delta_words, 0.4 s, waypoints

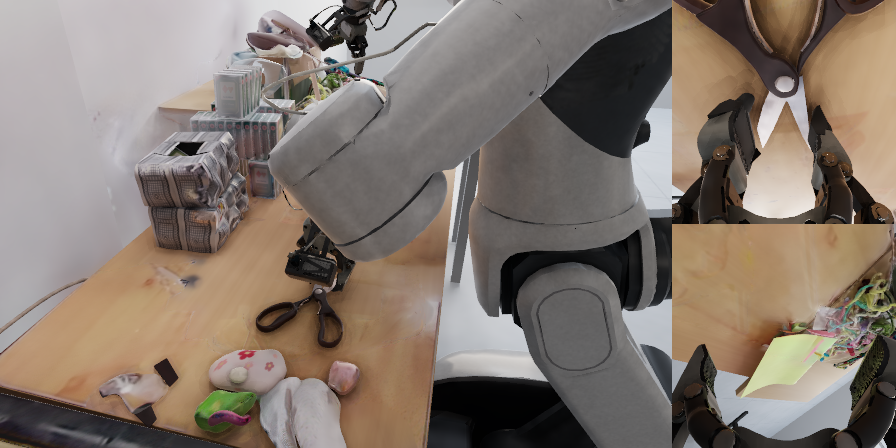R 22 231 1231, -19 92 35, -55 -39 74, 116. L -12 472 633, 1 100 1, -94 0 34, 42. Camera 484, 0 50 87, 100 -1 0

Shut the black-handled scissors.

R tipaway 0 open 1 L up 2 near 1 tipaway 0 close 38
